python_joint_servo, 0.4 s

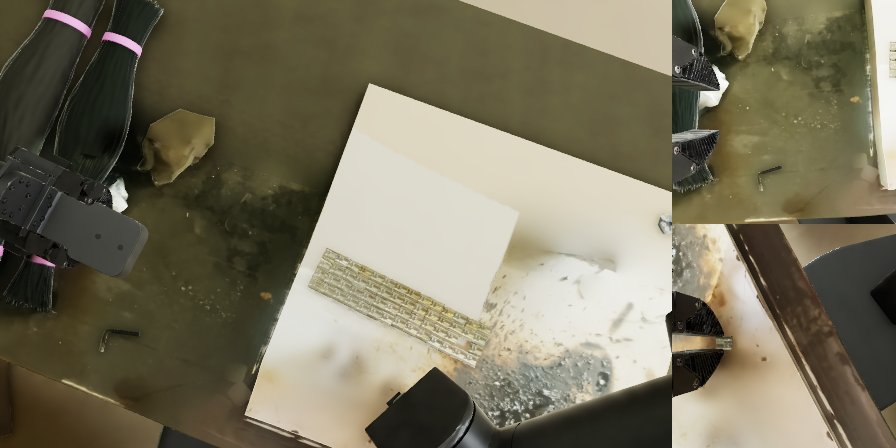R joints -91 -15 143 -125 -23 48 19, 220 -96 38, 0 -1 -100, 58 81 -1, 10. L joints -29 70 -53 -123 -18 34 -73, 344 292 150, -1 -9 -100, -98 22 0, 36. Camera 285 9 977, 15 3 -99, 23 -97 0
right.servo_j([-1.583, -0.259, 2.503, -2.181, -0.395, 0.841, 0.339])
right.gripper.move(0.010)
left.servo_j([-0.513, 1.213, -0.926, -2.141, -0.306, 0.598, -1.274])
left.gripper.move(0.036)

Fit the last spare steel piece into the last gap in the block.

right.servo_j([-1.598, -0.270, 2.497, -2.188, -0.397, 0.832, 0.351])
right.gripper.move(0.002)
